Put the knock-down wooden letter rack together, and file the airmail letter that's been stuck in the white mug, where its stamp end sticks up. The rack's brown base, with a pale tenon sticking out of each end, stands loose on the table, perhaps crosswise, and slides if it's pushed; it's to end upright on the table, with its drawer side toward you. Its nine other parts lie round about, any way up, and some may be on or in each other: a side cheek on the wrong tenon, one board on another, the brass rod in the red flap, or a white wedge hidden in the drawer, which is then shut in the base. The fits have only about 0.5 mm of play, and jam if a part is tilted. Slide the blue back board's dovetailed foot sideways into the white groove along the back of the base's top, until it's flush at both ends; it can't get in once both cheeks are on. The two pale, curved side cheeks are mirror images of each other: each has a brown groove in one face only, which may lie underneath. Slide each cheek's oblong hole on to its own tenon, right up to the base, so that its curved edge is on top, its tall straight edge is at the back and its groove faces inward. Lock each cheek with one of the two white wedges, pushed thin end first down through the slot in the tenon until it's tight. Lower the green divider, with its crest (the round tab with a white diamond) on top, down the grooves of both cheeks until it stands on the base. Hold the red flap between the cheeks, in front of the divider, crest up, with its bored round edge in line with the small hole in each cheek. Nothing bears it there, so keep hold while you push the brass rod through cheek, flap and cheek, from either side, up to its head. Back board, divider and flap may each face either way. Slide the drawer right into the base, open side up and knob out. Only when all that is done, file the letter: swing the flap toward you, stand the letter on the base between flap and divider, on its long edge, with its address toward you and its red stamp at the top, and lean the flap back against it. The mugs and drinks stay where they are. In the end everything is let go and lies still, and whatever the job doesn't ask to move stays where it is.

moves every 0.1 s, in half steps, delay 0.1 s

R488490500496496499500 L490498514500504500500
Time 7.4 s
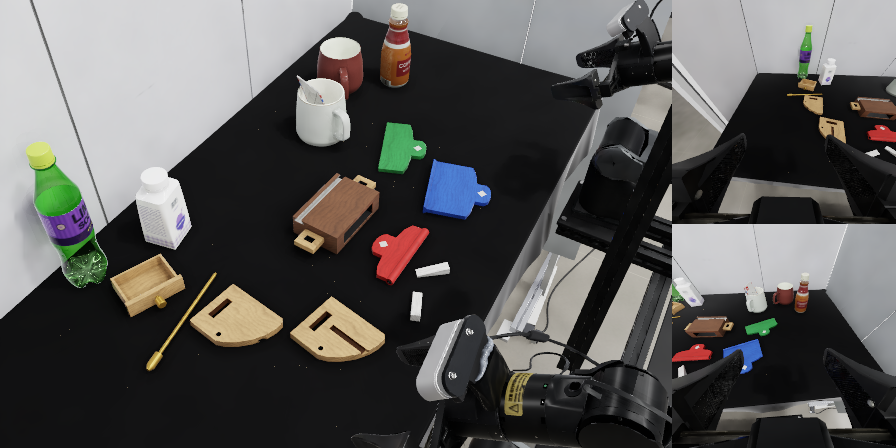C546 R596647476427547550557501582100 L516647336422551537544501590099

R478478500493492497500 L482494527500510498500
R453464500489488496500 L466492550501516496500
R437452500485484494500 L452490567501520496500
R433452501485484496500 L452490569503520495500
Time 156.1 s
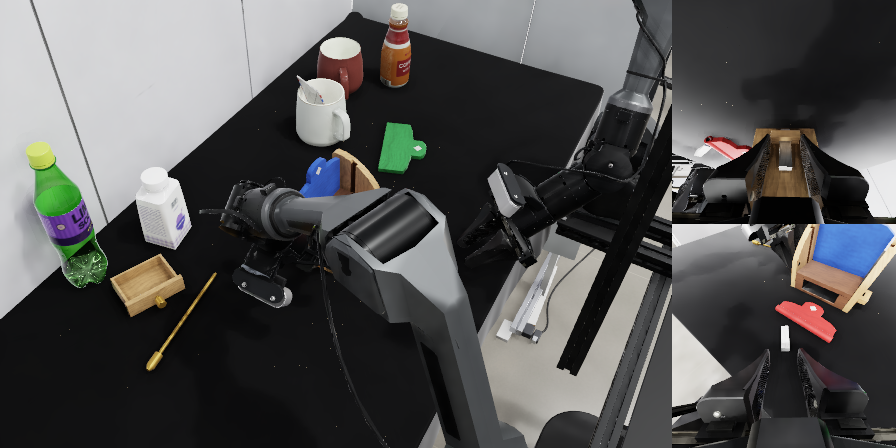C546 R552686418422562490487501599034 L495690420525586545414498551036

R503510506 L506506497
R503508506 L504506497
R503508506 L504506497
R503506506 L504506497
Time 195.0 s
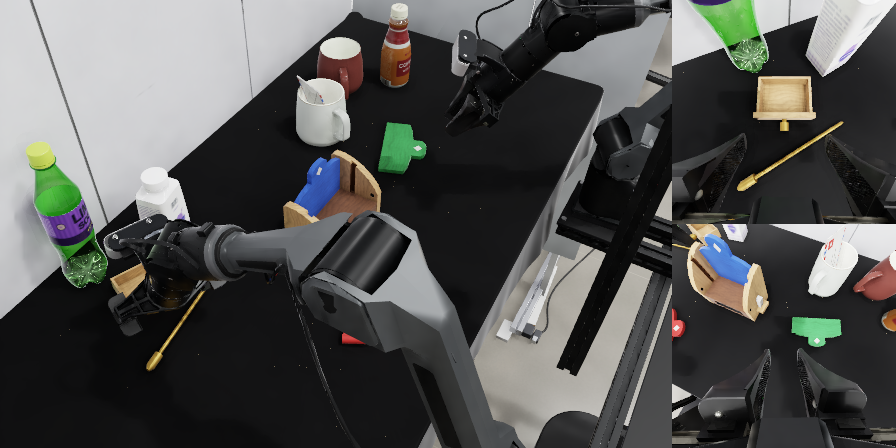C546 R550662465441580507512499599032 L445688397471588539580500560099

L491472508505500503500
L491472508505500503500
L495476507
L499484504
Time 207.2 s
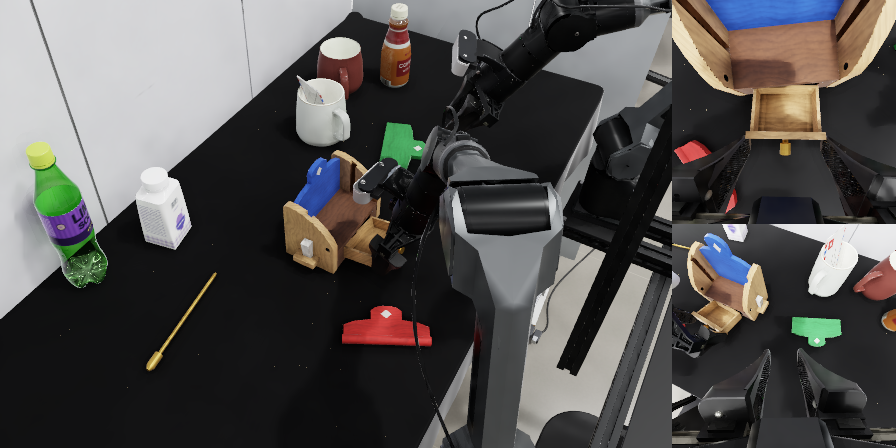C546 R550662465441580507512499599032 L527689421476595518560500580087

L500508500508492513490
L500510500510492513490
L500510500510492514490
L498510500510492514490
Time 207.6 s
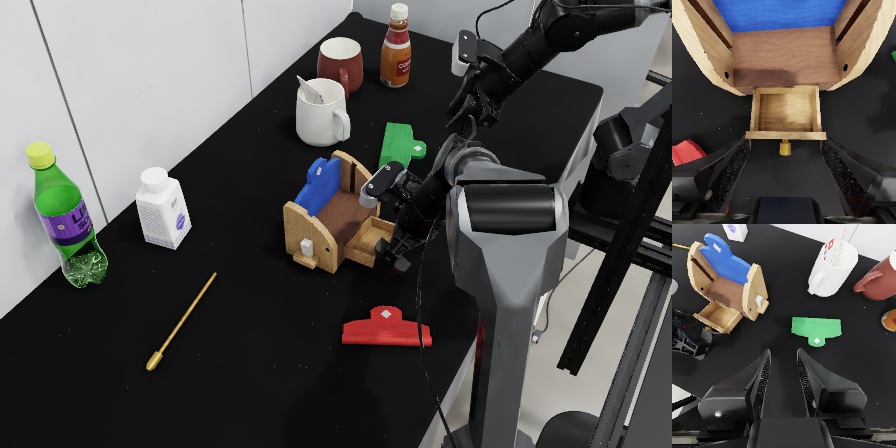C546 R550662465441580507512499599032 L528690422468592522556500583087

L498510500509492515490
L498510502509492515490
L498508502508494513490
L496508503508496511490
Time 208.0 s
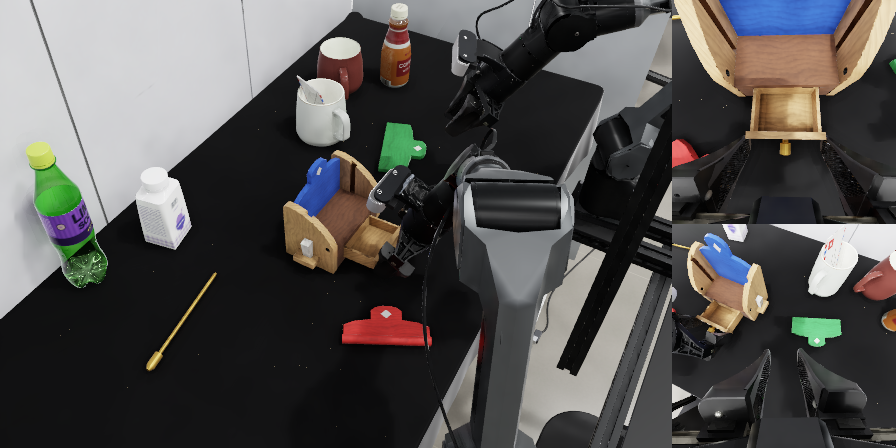C546 R550662465441580507512499599032 L527692423460588525552500585087

L492504503505498507490
L489502506505498503490
L491500506
L492500503
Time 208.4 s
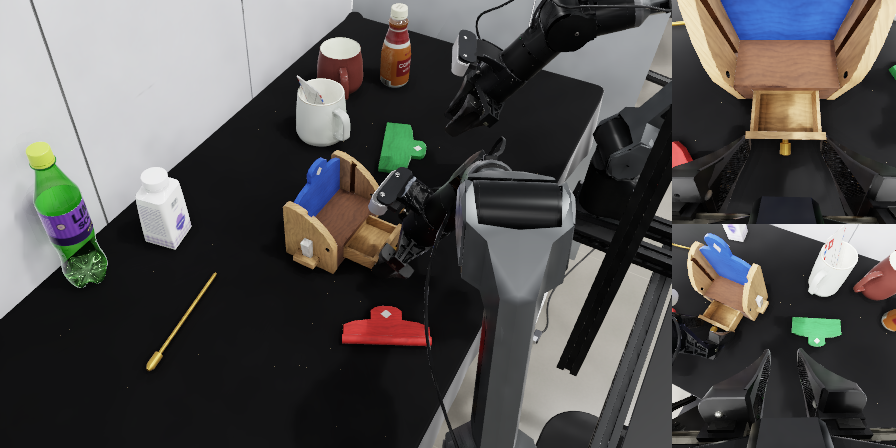C546 R550662465441580507512499599032 L526692424457587526552500585087

L495498505
L496498503
L496498503
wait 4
L500498500500500502509
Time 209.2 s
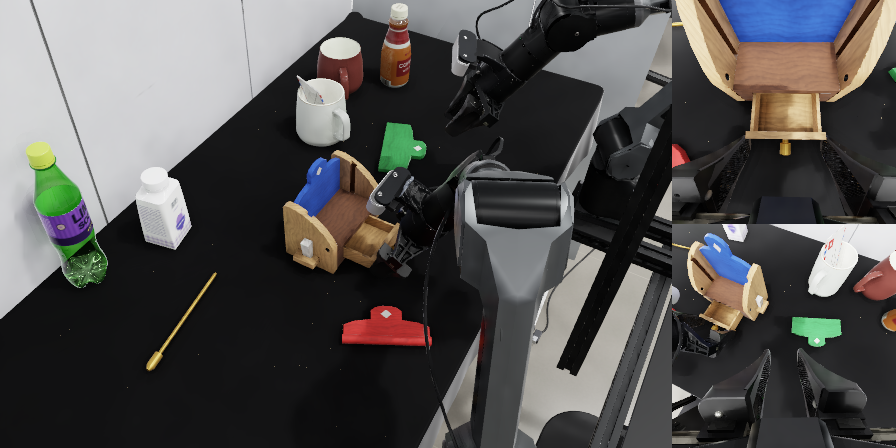C546 R550662465441580507512499599032 L526692424458587527552499586087

hold
L498498500
L494498499
L492498503
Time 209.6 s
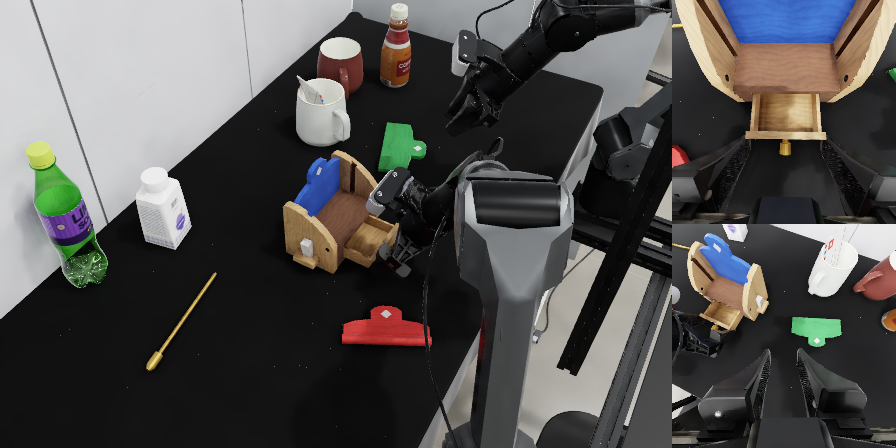C546 R550662465441580507512499599032 L526692424457586527552499585088

L491498506
L487498508
L486498510
L487498508
L491500506
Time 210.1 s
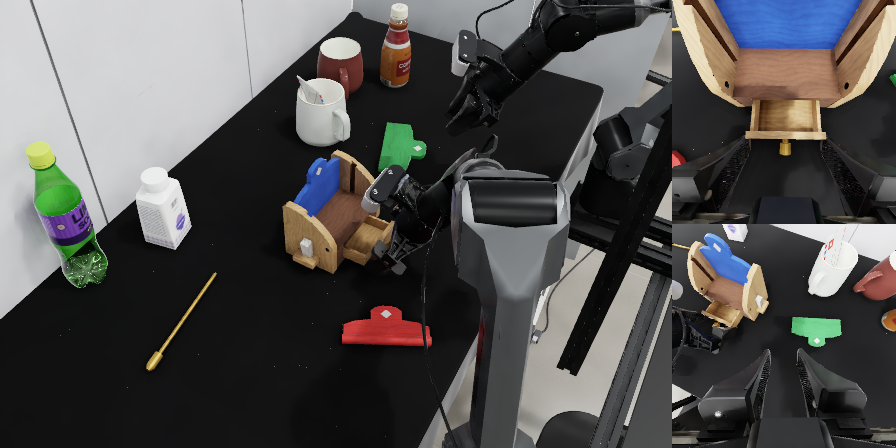C546 R550662465441580507512499599032 L524692425457586527552499586088

L497500505
hold
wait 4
L496500503
L493500505
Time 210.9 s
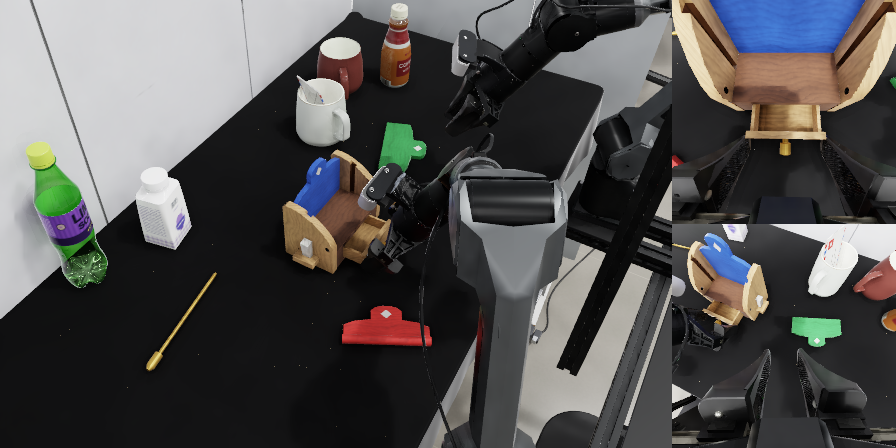C546 R550662465441580507512499599032 L523692426457586527552500586088

L486500510
L480500513
L483500509
L485500509
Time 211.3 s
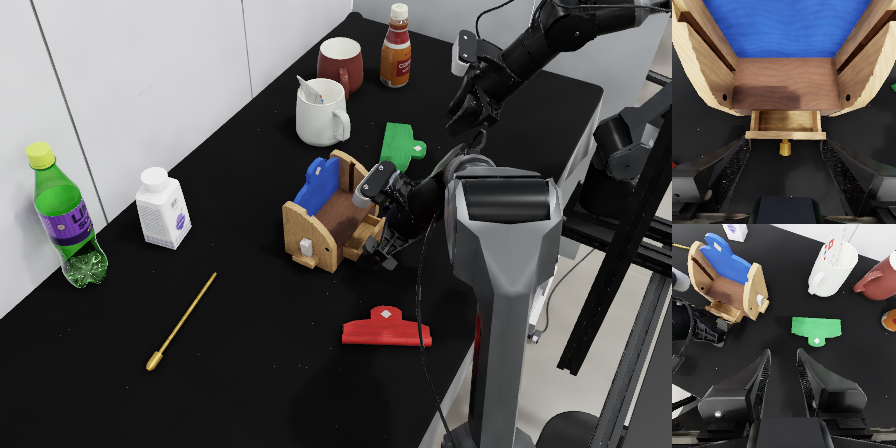C546 R550662465441580507512499599032 L520692428457586527552500586088

L485500509
L486500510
L489500508
L489500508
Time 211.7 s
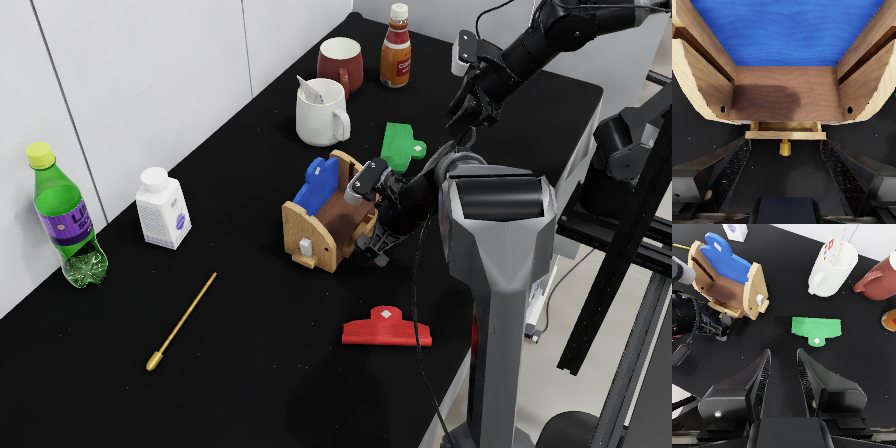C546 R550662465441580507512499599032 L518692429456586527551500586088

L489500508
L491500506
L494500503
L496500503
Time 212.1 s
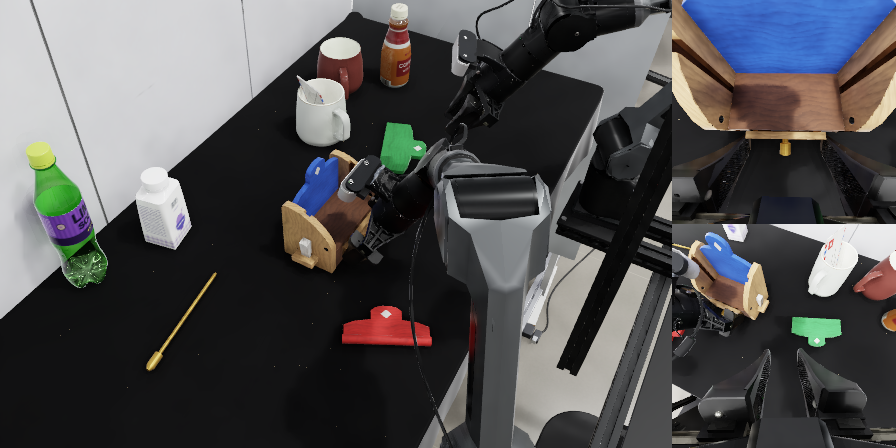C546 R550662465441580507512499599032 L515692430456586526551500586088

L500500500500500500514
L500500500500500500512
L502502500500500500507
hold
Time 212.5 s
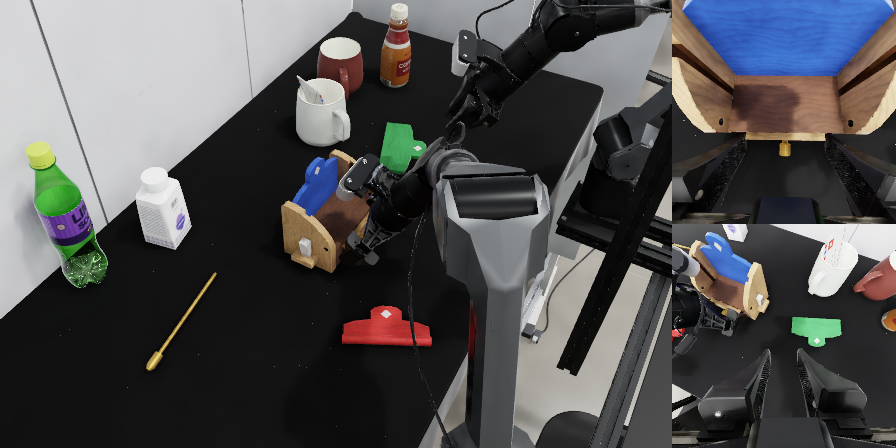C546 R550662465441580507512499599032 L515692431456586527551499586099

hold
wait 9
R499504516502504502530 L505496495
R495510531507508503530 L509490494
R493514558513516508517 L514476490
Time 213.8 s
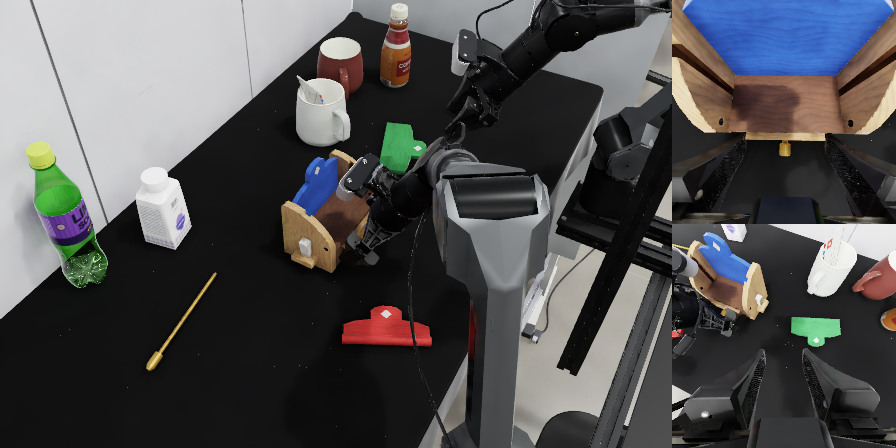C546 R550662466441580508513499599053 L515692431456586527551499586099

R490518577518520511500 L522464486
R491514568516518512500 L522464486
R491516570518514513500 L523462480498502498500
R494518576521514515500 L522460474497504496500
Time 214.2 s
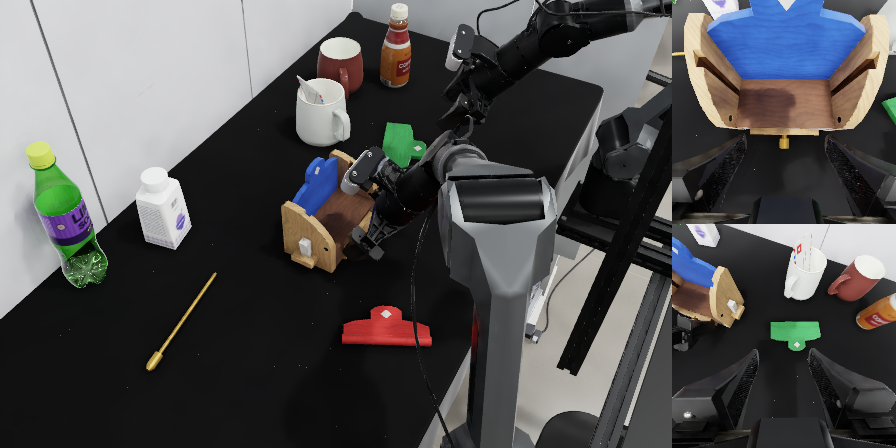C546 R549665477439576521522491597062 L517687430456585528551499586099

R497520578521514515500 L521458470495504497500
R500530573517508517500 L511454458495506493500
R503540568515502518500 L501452445492508491500
R509556541507494517500 L487452431492514489500
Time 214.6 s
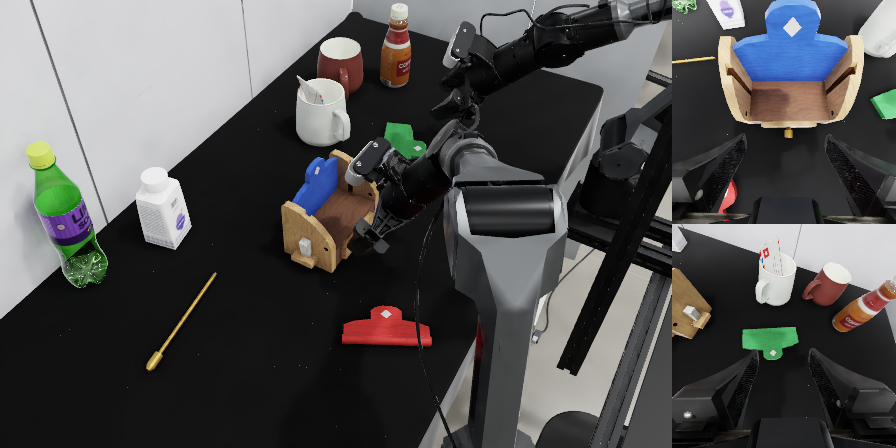C546 R549669490436569534531483593062 L518680426458586528554499584099

R512564514498486514500 L478454427492520489500
R508546499496486511500 L483470444492516491500
R505540479487484508500 L483474446497518492500
R505540469483484507500 L482476438499520492500
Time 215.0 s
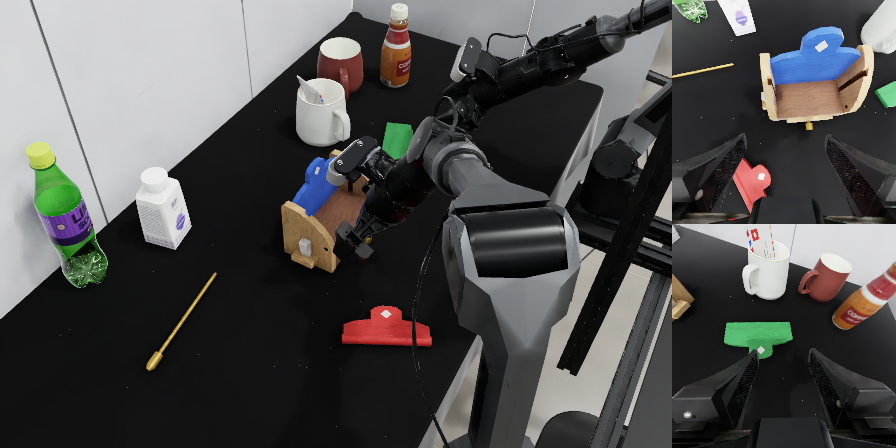C546 R551678494430564532528484595062 L514673416463589528560500580099

R507534470483488505500 L485478446501520492500
R505530471485490505500 L481476446503522495500
R502526473485490505500 L480476440506526497500
R501520480488492504500 L487482456506520497500
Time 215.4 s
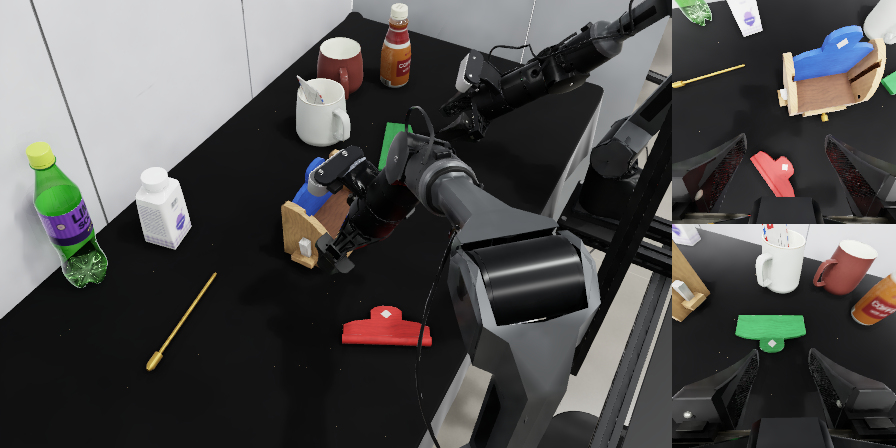C546 R551683490426564521522494597062 L508669404469590531569499572099

R499516482490494504500 L486480454510520500500
R497516482490496504500 L486480452512522502500
R500514486492498503500 L490482461511520502500
R498510488494498503500 L490482465511518504500
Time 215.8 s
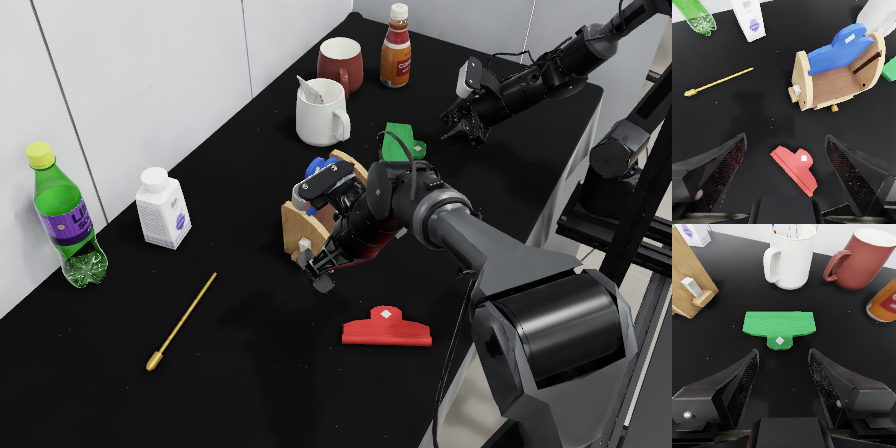C546 R551686488425564516519498598062 L504666396472588537576497565099

R496508490 L493484469511514506500
R494508491494498503500 L493484469511514508500
R497506492 L497488482509510505500
R499502492 L500488486509508505500
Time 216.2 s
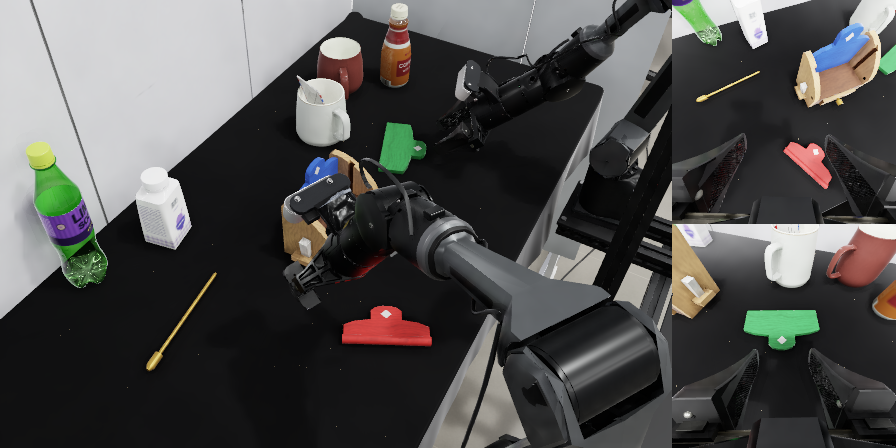C546 R550687487425564514518500598062 L502665390471586542580498560099

R499500494 L498490486509508505500
R499502494 L498490486509508507500
R499502494 L498490488509506505500
R499502496 L501492496509504503500
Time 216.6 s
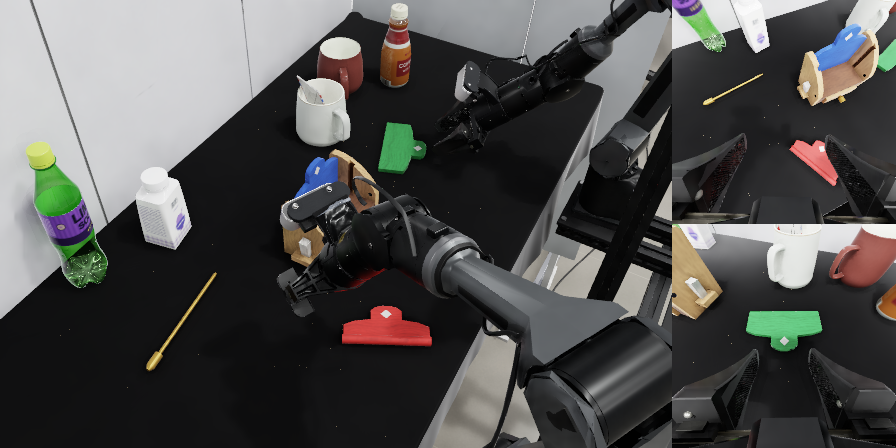C546 R550687487424564513518501598062 L501664387470584545582499557099

L501492496507504503500
L501492494507504505500
L501492494507504505500
L502492498507504503500
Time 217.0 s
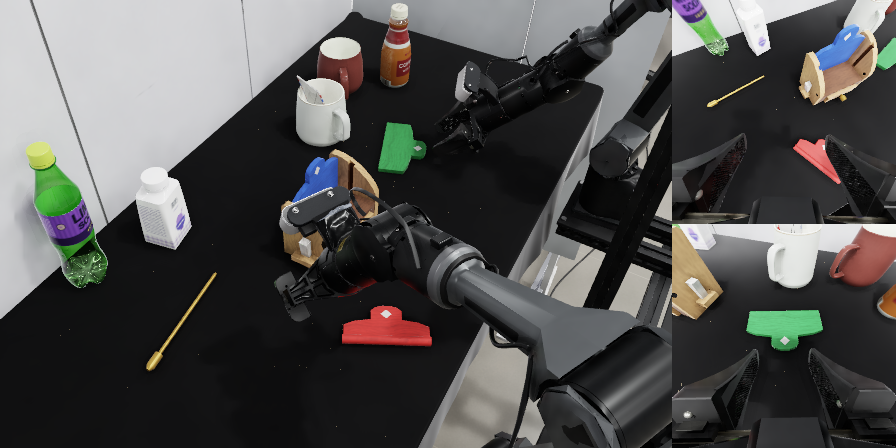C546 R550687487424564513518501598062 L500663385468583546583501555099

L504492499506502501500
L504492501506502501500
L505494503506502499500
L505496505506500499500
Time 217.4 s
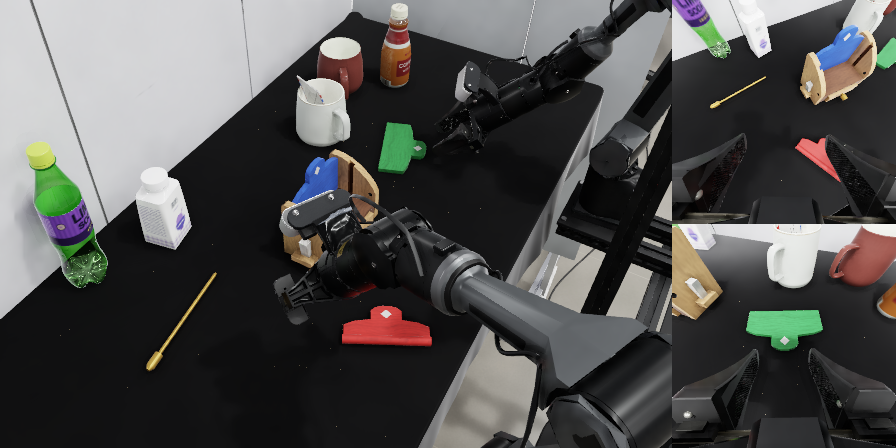C546 R550687487424564513518501598062 L500663384468582547584502554099

L505496505506500499500
L505494505
L503496506
L503498504
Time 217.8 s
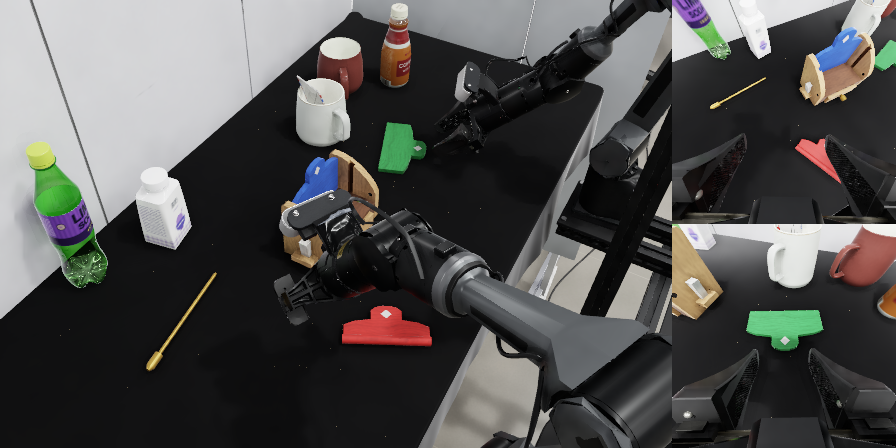C546 R550687487424564513518501598062 L500663385468581548584501555099

hold
hold
hold
R492504503
R483508505
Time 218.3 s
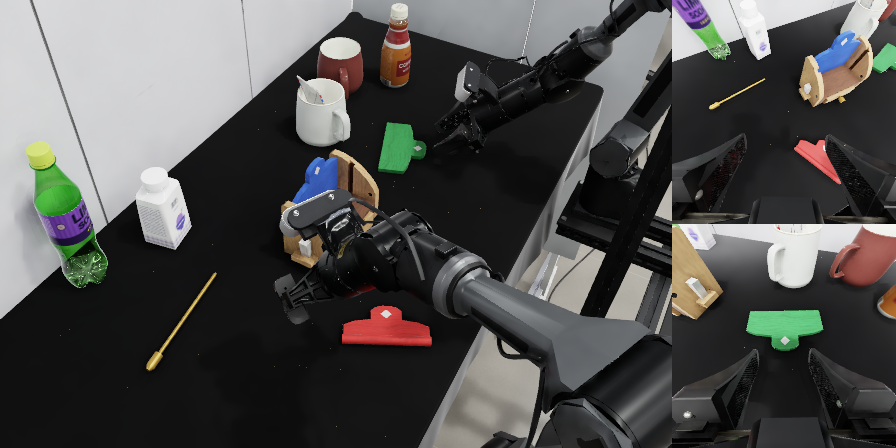C546 R550688486424564513518501598062 L500663385468581549584500555099

R473514508
R467514511503500504500
R468512513505500505500
R474506512505500505500
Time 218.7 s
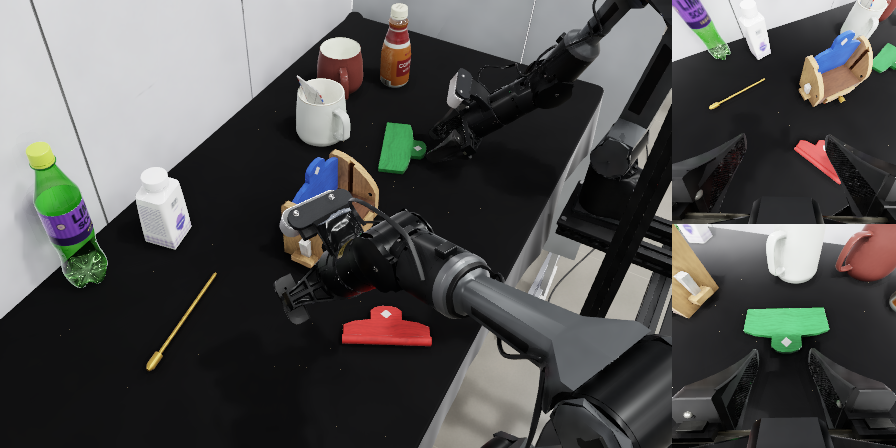C546 R547692487425565513518502598062 L500663385468581549584500555099

R476502512
R477502510
R477502508
R479502508
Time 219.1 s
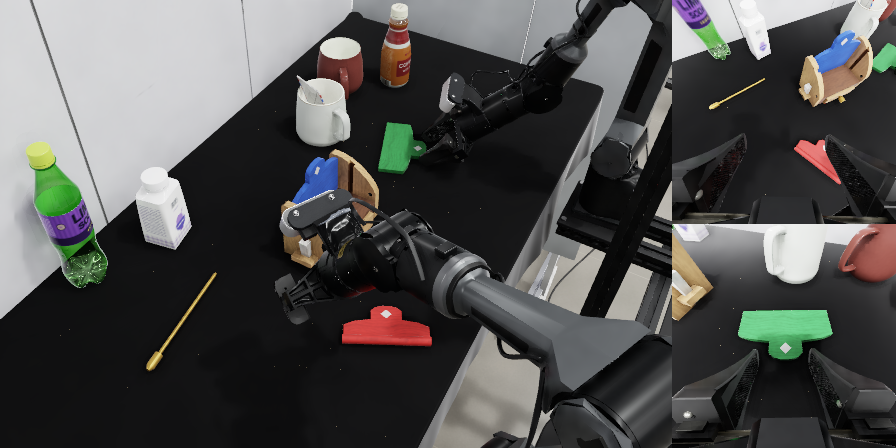C546 R544693487425564513518501598062 L500663385468581549584500555099

R481500507
R483498507
R485498507
R489498506502500502492
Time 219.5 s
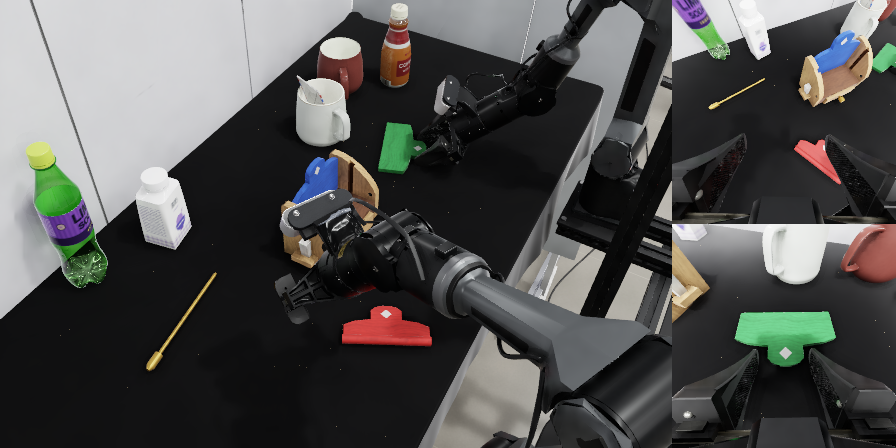C546 R542694488424564513518501598062 L500663385468581549584500555099

R493498505502500502492
R495498505502500500495
R494496503
R494498503
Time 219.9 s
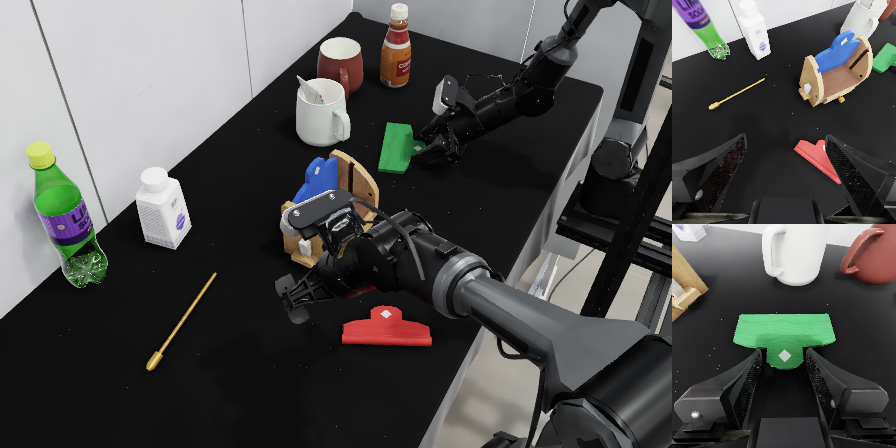C546 R542694488424563514518500598054 L500663385468581549584500555099

R497498505
R499498504500502500460
R501500504500500500460
R500500502500500500460
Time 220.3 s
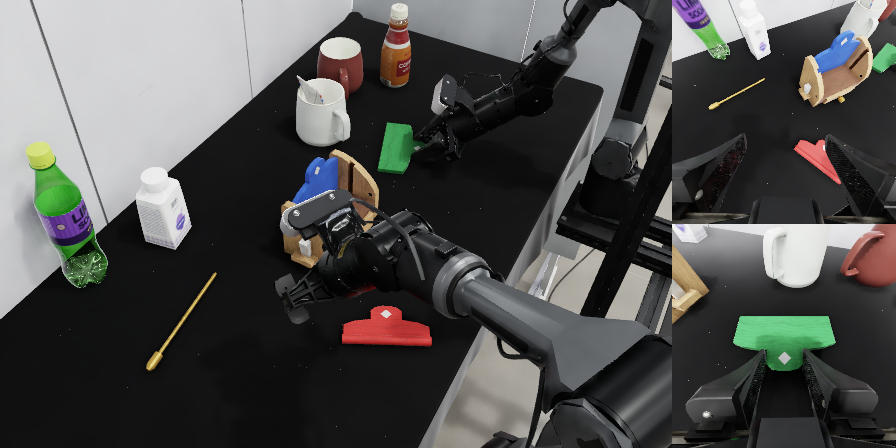C546 R541694488424563514518500598044 L500663385468581549584500555099

R500500502500500500460
R500500500500500500460
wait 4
R500490500
R498480498
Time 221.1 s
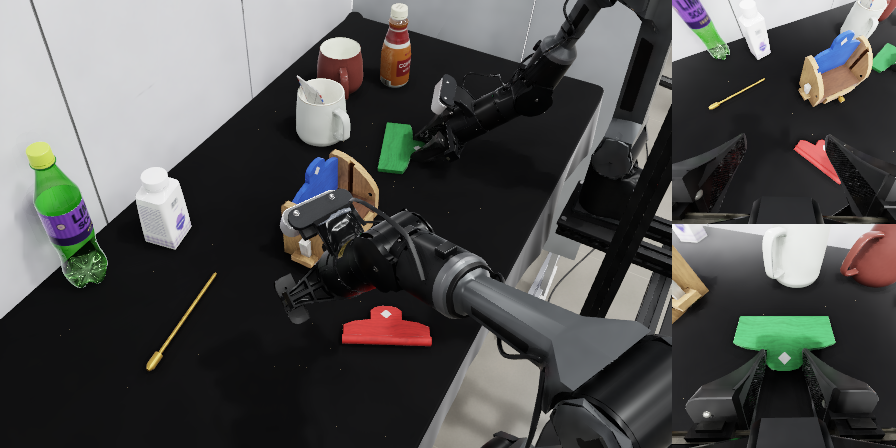C546 R541694488424563514518500598044 L500663385468581549584500555099

R500460498
R498442498
R494434501507496503490
R492434501511494502490
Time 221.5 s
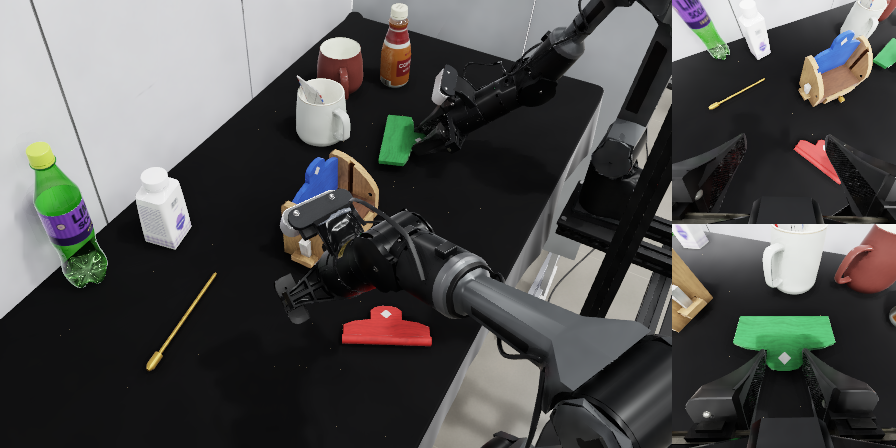C546 R541687489424564514518500598044 L500663385468581549584500555099

R488442502516490501490
R484448501520488501490
R478452500527484502490
R471452499531482503490
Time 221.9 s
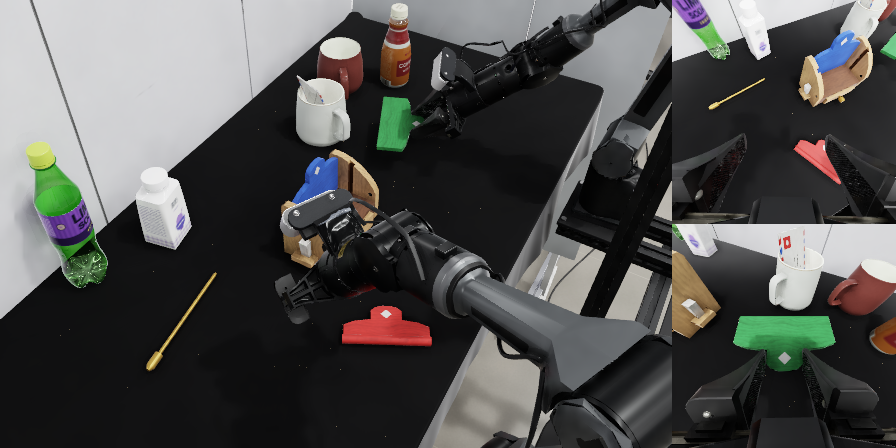C546 R539680489423562516512490599044 L500663385468581549584500555099

R465446498535478502490
R461442496539476502490
R459440495541476503490
R458442493543474501490
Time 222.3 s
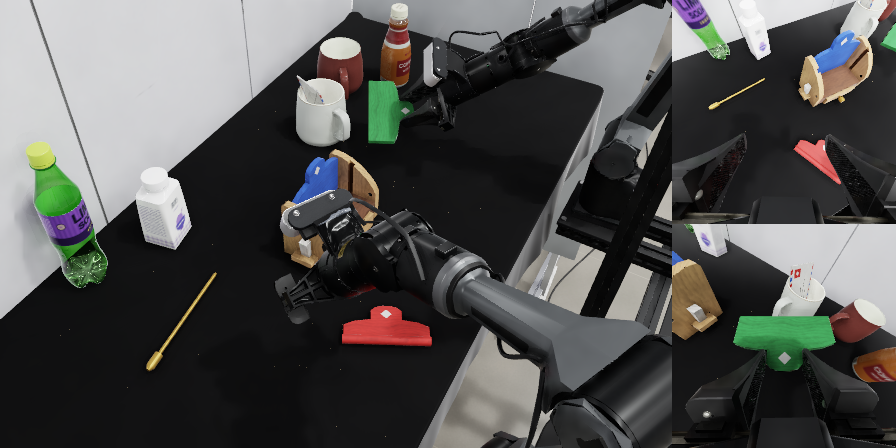C546 R533673489421559517501474596044 L500663385468581549584500555099

R458444489543474501490
R457446487541476501490
R459448482542474499490
R459450482542474499490
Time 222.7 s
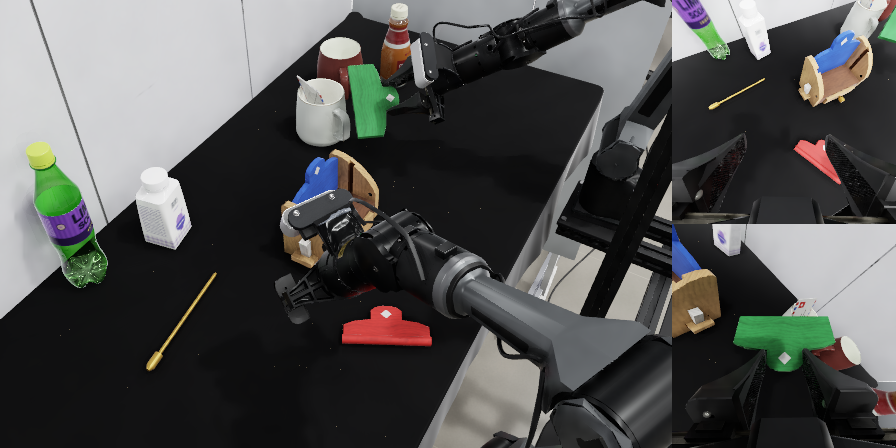C546 R525664487418555518485449585044 L500663385468581549584500555099

R460450480540476497490
R460452476540474497490
R461456472540476495490
R463458470541474493490
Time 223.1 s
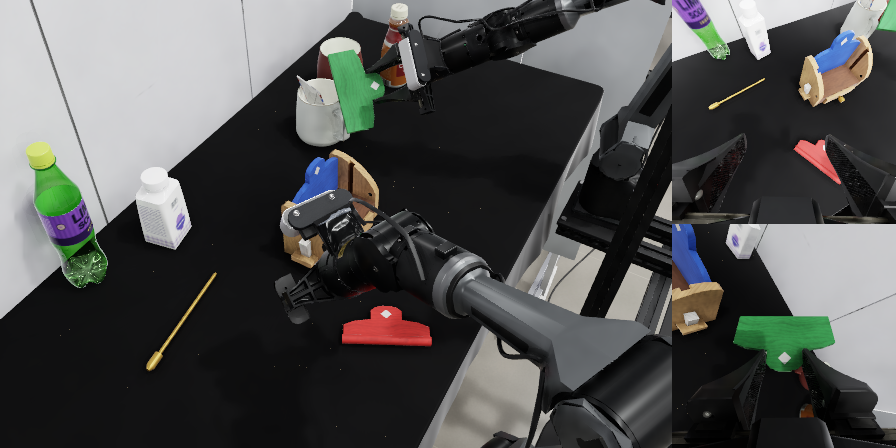C546 R519657484416552518473432568044 L500663385468581549584500555099

R464460467541474493490
R466462467541474493490
R468464465541474491490
R470464462539474490490
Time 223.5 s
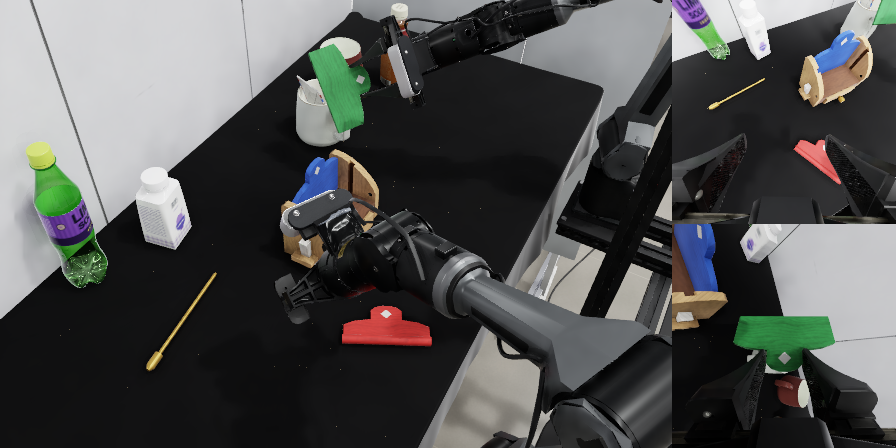C546 R513651479416551518463421548044 L500663385468581549584500555099

R473466460539474490490
R476468455537472490490
R478470453537472490490
R478472453537472488490
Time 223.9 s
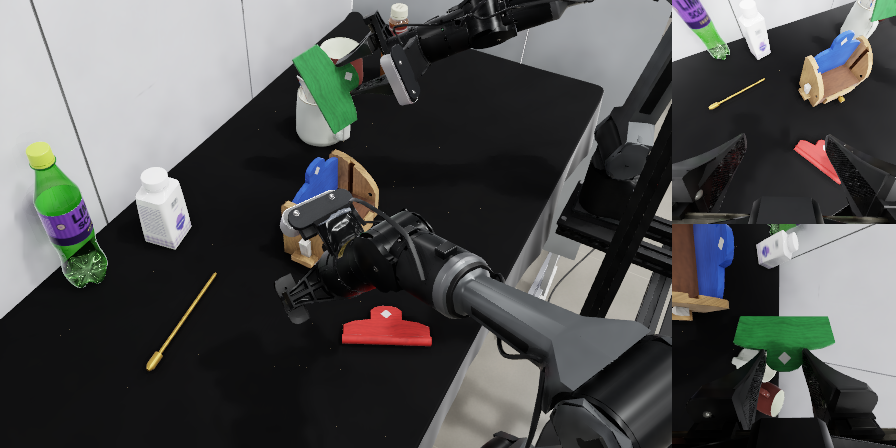C546 R508646472416552516451415520044 L500663385468581549584500555099

R482476450537474488490
R484478450537474488490
R488480449535472488490
R488480449536472486490
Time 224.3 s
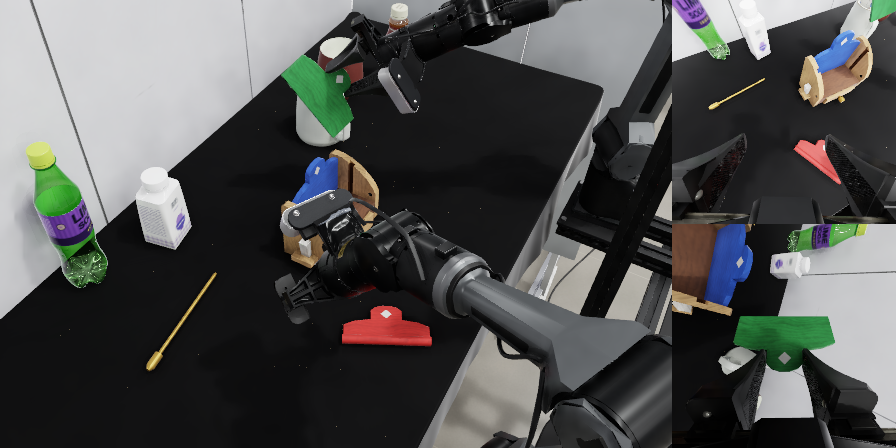C546 R505642464418555514444417494044 L500663385468581549584500555099

R492484449536472486490
R496488448534472484490
R498492450534470484490
R500492449534470484490
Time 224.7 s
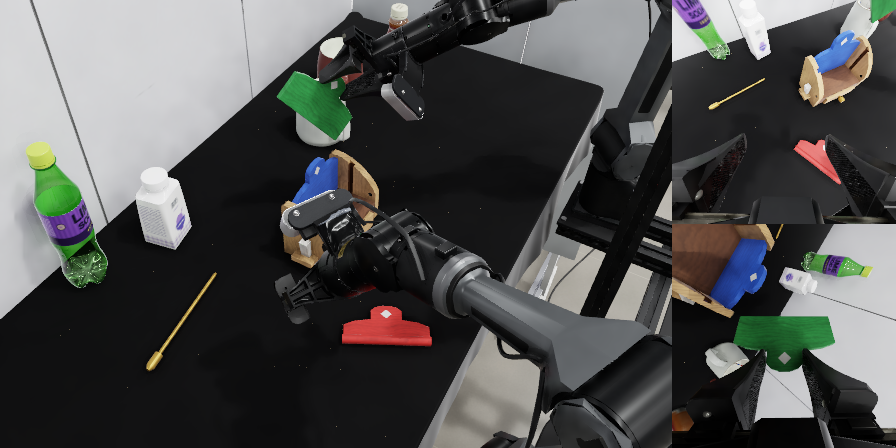C546 R504640457420559512441425471044 L500663385468581549584500555099

R502496451534470482490
R504498451534470482490
R507502454534470482490
R509504456532472483490
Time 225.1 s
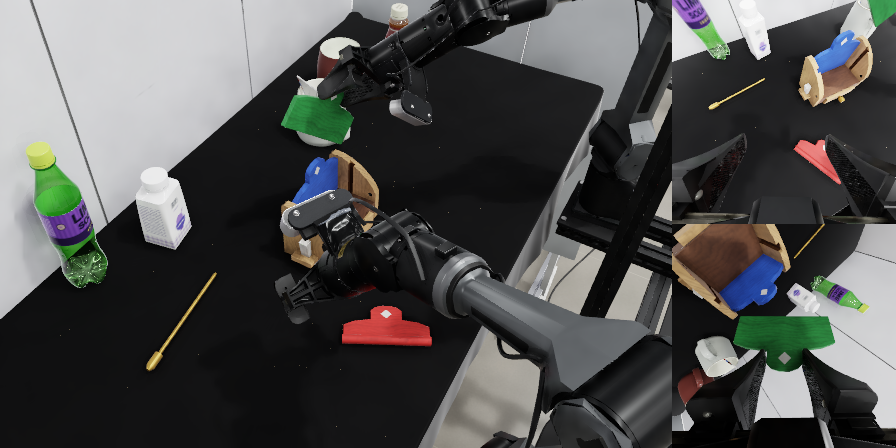C546 R504640450424564511441439448044 L500663385468581549584500555099

R510510460532472483490
R510512464531474481490
R510516472530476483490
R509516478528480485490
